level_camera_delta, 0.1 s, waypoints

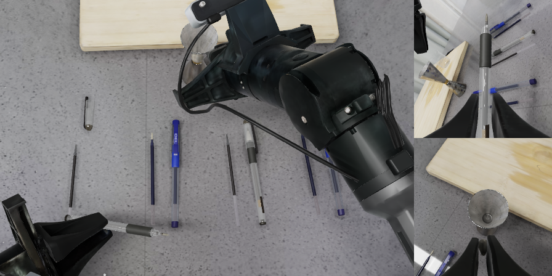R 46 567 280, -34 79 51, 86 3 52, 7. L -87 610 86, 79 29 55, 20 72 -67, 10. Camera 718, 5 95 30, 100 -6 0

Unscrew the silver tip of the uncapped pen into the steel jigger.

R495483522509503502493 L500500500500501500490
